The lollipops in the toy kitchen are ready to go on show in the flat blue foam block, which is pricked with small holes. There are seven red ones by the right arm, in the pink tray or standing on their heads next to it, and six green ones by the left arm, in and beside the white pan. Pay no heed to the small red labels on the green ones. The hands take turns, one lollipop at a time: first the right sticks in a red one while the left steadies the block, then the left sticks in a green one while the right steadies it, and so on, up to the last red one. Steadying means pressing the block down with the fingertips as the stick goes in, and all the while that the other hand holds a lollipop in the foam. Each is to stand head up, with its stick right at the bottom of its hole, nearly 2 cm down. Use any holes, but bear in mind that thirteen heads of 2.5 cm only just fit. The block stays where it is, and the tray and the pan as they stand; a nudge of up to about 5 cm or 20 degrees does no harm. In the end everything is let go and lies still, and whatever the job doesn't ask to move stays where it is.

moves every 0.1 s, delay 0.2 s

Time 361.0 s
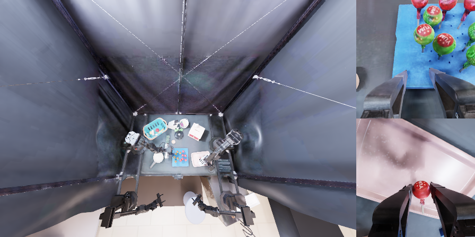C564 R572802271492600501414494450022 L497806294582557503503501400032

R484491506488517512490 L499504500
R485492506488517511490 L499504500
R484492506487517511490 L499504500
R484492506487517511490 L499504500
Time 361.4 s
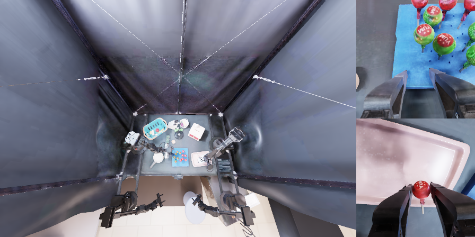C564 R567800273480598491408478468022 L497806294582557503503501400032

R484491506487517511490 L499504500
R484491506487517511490 L499504500
R483491506487517511490 L499504500
R483492507486517510490 L499504500
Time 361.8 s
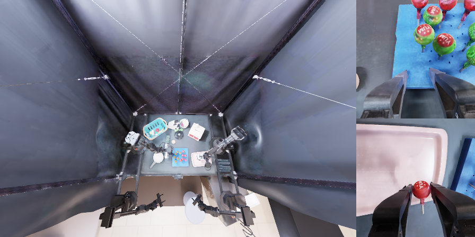C564 R563798274466593483407464491022 L497806294582557503503501400032

R482491507486517510490 L499504500
R482491507486518510490 L499504500
R482491507486517510490 L499504500
R482490507486516510490 L499504500
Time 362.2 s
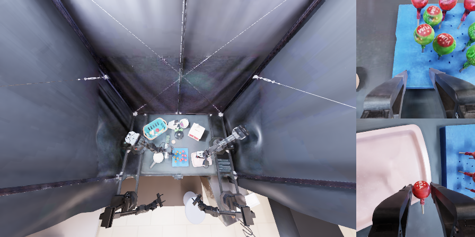C564 R557796277452585477412455517022 L497806294582557503503501400032

R481490508485516509490 L499504500
R481490508485516509490 L499504500
R481490509484517509490 L499504500
R481490509484517509490 L499504500
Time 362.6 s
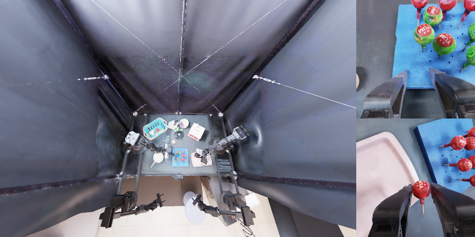C564 R552794279440576474422452541022 L497806294582557503503501400032

R481491509484516509490 L499504500
R481492510484516508490 L499504500
R481492510483516508490 L499504500
R480492511483515508490 L499504500
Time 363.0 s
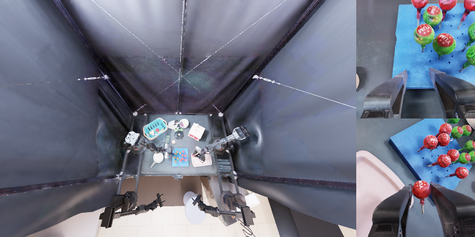C564 R546791281428564473437456564022 L497806294582557503503501400032

R480492511483514508490 L499504500
R480491511483513508490 L499504500
R481492510483513508490 L499504500
R481491510483512508490 L499504500
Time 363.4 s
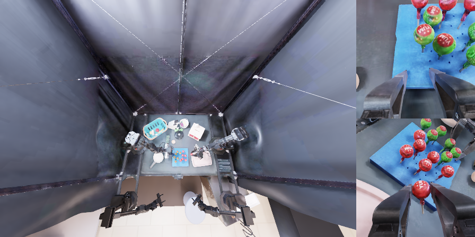C564 R539788284418552475453467582022 L497806294582557503503501400032

R480491511483512509490 L499504500
R480491512482512509490 L499504500
R481491511483510509490 L499504500
R486493508488507506490 L499504500
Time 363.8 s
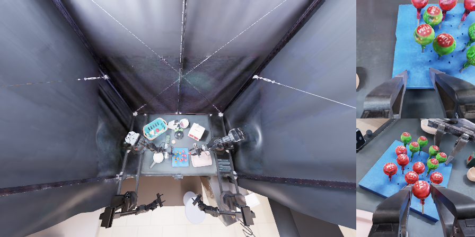C564 R533786287411539477469482593022 L497806294582557503503501400032

R487493508490506506490 L499504500
R487492506490505506490 L499504500
R487491507491505507490 L499504500
R487493506492504506490 L499504500
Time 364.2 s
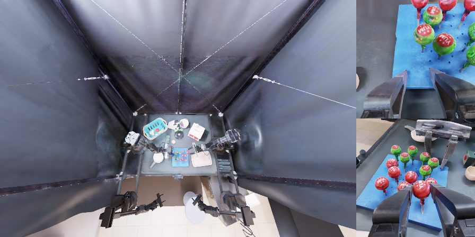C564 R529785289407532479477495597022 L497806294582557503503501400032

R488495506492504506490 L499504500
R491495505495503505490 L499504500
R494497503498502504490 L499504500
R495500502 L499504500
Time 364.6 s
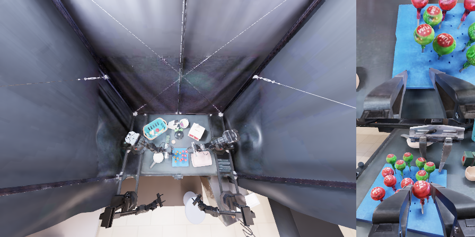C564 R527785290405526481481502598022 L497806294582557503503501400032

R496500502 L499504500
R496498501 L499504500
R496496501 L499504500
R497496501 L499504500
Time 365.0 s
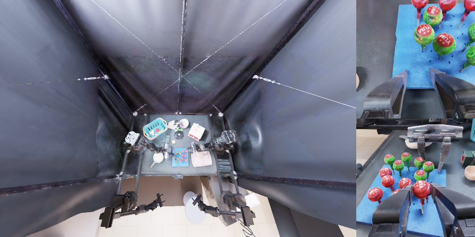C564 R526787290405525482482503598022 L497806294582557503503501400032

R497495501 L499504500
R496495501 L499504500
R496495501 L499504500
R497495501 L499504500
R497495501 L499504500
R496494501 L499504500
R496494501 L499504500
R497495501 L499504500
R497495501 L499504500
R497495501 L499504500
R496494501 L499504500
R496494501 L499504500
R497495501 L499504500
R497495501 L498504501
R497495501 L498503501
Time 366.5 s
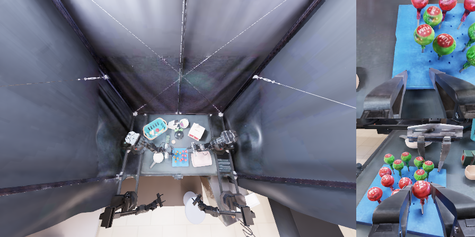C564 R526787290405525482482503598022 L497806294582557503503501400032

R496494501 L498503501
R496494501 L498504501
R497495501 L498504501
R497495501 L498503501
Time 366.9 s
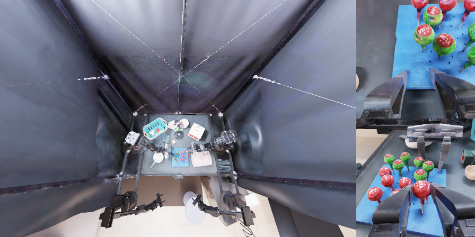C564 R526787290405525482482503598022 L497806294582557503503501400032

R497495501 L498503501
R497495501 L498504501
R497495501 L498504501
R497497501 L498504501
R496500500 L498503501
R496503500 L498503501
R496504500 L498504501
R497502500 L498504501
R497500500 L498504501
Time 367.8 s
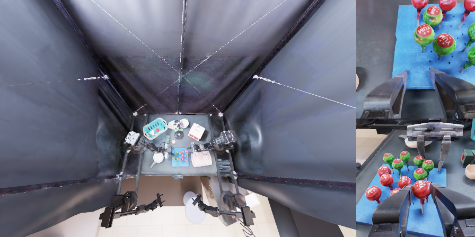C564 R526789290405525482482503598022 L497806294582557503503501400032

R498500500 L498503501
R498499500 L498503501
R498498500 L498504501
R498498500 L498504501
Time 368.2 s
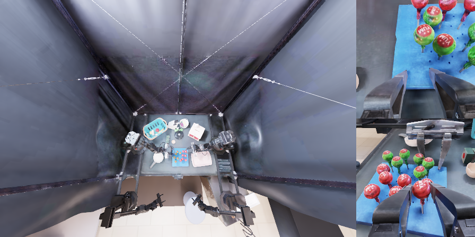C564 R526790290405524482482503598022 L497806294582557503503501400032

R498498500 L498504501
R498497500 L498503501
R498497500 L498503501
R498497500 L498504501
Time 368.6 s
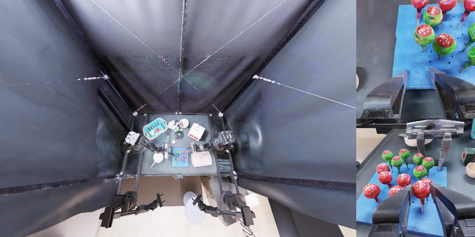C564 R525790290405524482482503598022 L497806294582557503503501400032

R498497500 L498504501
R498497500 L498504501
R498497500 L498503501
R498498500 L498503501
R499498500 L498504501
L498504501
L498504501
L498504501
L498504501
L498503501
L498504501
R501499500 L498504501
R502500500 L498504501
R502501499 L498504501
R502504499 L498503501
R502507499 L498503501
R502509499 L498504501
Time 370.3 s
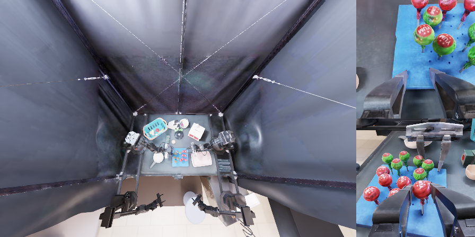C564 R525789291404522482482503598022 L497806294582557503503501400032

R502510499 L498504501
R502509499 L498503501
R502509499 L498503501
R503510499 L498504501
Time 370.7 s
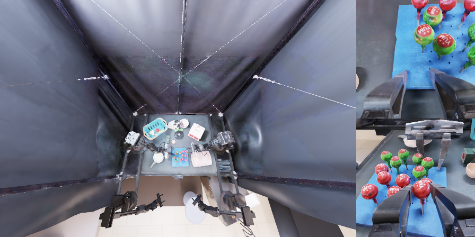C564 R525791290404522482482503598022 L497806294582557503503501400032

R503511500 L498504501
R500500500500500500490 L498504501
R500500500 L498503501
L498503501
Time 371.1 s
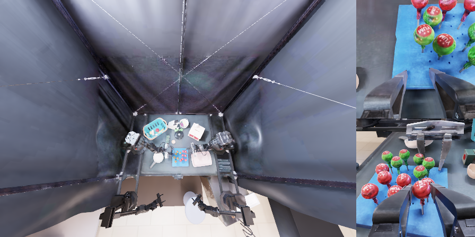C564 R525791290404520482482503598022 L497806294582557503503501400032

R501502500 L498504501
R501502500 L498504501
R503501500 L498504501
R505501500 L498503501
R504503500 L498503501
R504506500 L498504501
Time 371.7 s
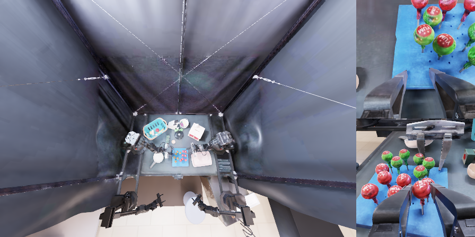C564 R525791290404521482482503598022 L497806294582557503503501400032

R504509500 L498504501
R504510501 L498504501
R504512501 L498504501
R504514500 L498503501
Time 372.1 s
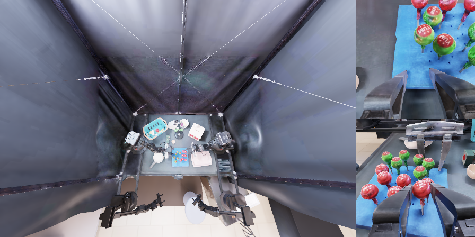C564 R525791290403519482482503598022 L497806294582557503503501400032

R504515500 L498503501
R504514500 L498504501
R500500500500500500490 L498504501
R500500500 L498503501
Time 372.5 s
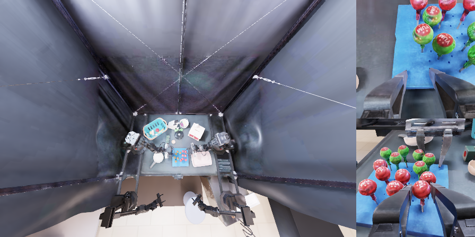C564 R525795290404521482482503598022 L497806294582557503503501400032

L498503501
L498503501
L498503501
L498503501
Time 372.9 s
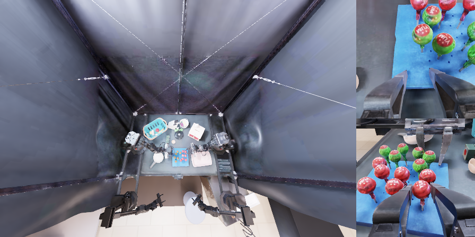C564 R525795290404520482482503598022 L497806294582557503503501400032

L498503501
R501500500500500500514 L498503501
R500500500500500500509 L498503501
R501500500500500500506 L498503501
L498503501
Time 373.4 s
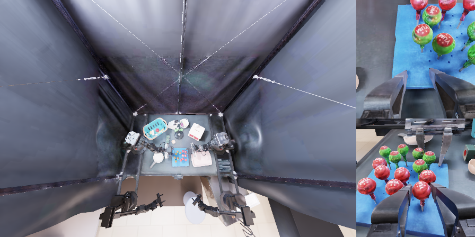C564 R525795290404520482482503598031 L497806294582557503503501400032

L498503501
L498503501
R504500500 L498503501
R507499501 L498503501
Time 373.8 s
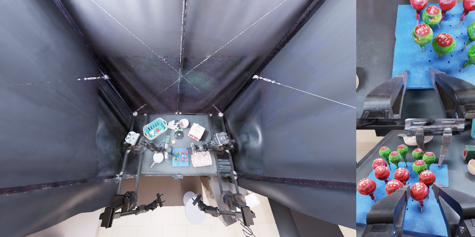C564 R525795290404520482483503598031 L497806294582557503503501400032

R515496503 L497500501
R521491503 L496497501
R526483504 L493488501
R529479505 L490480500
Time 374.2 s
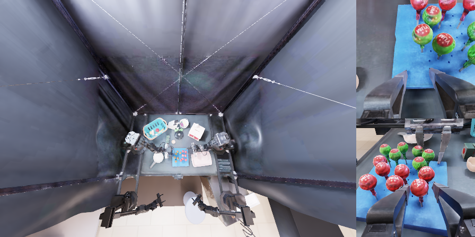C564 R529794291404521483483503598031 L497806294581558503503501400032

R527477504500500500519 L488470500
R525479503500499499519 L485466499
R519484501500499499511 L486470499500500500518
R514490501 L489477499499499500518
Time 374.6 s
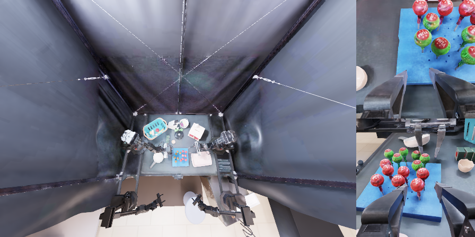C564 R537786294403520483483503599048 L493797294581559504503502400032

R510494500 L491483500499499501511
R507497500 L493488500
R505499500 L495489499
R504500499 L496489498
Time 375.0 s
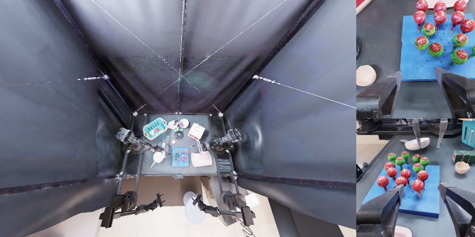C564 R540782294403520483483503598049 L490791294580560505505502400049

R504500500 L497489498
R504500499 L497489498
R503501499 L498491498
R503502499 L499492498
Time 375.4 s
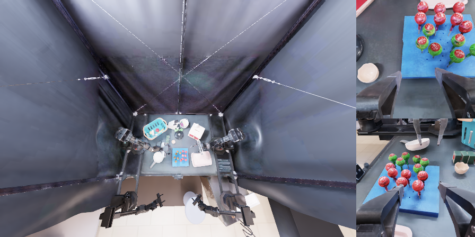C564 R541781294403520483483503598049 L489788294580560505505502400049

R502503499 L499492498
R502503499 L500494498
R502503499 L500495497
R502503499 L501496497
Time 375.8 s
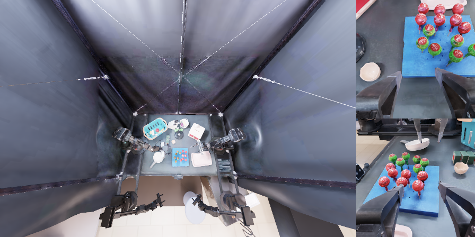C564 R541781294403520483483503598049 L488787294580560505505501400049

R502503499 L501496497
R502503499 L501496498
R502503499 L501496498
R502502499 L501497498
R502502499 L501497498
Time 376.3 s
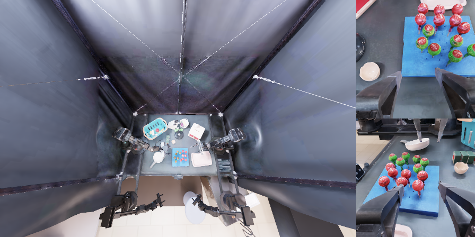C564 R541781294403520483483503598049 L488787294580560505505501400049

R501501499 L501497498
R501501499 L501497498
R501502499 L501497498
R501501499 L501497498
R501501499 L501496498
R501501499 L501498499
R501501499
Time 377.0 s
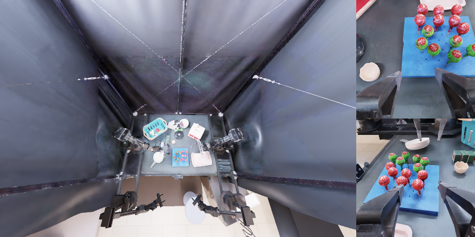C564 R541781294404520483483503598049 L488786294580560505505501400049

R501501499
R501501499
hold
hold
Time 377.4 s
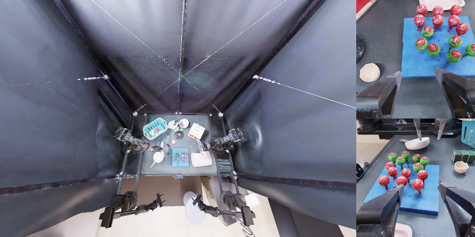C564 R542781294404520483483503598049 L488786294580560504504502400049

hold
hold
hold
hold
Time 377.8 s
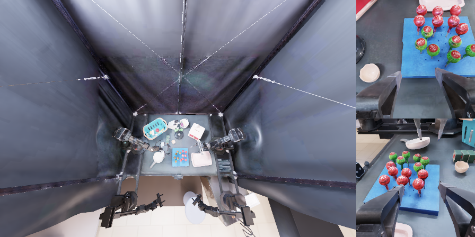C564 R542782294404520482483503598049 L488786294580560504504502400049

hold
hold
hold
hold
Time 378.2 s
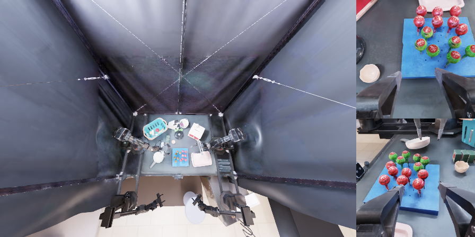C564 R542782294404521482483503598049 L488786294580559504504501400049

hold
hold
hold
hold
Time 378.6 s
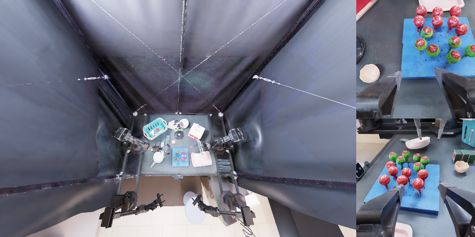C564 R542782294404521482483503598049 L488786294580559504504501400049

done
